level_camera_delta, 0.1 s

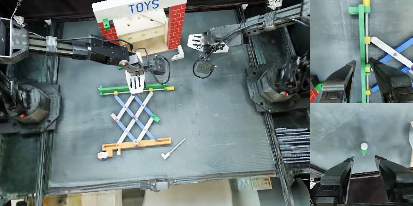R 199 773 514, 8 90 43, -98 -1 20, 38. L -63 763 336, 20 98 2, 9 1 -100, 23. Camera 818, -1 95 32, 100 1 0

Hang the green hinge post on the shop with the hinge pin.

R500503500494501501501 L500507499500500500501
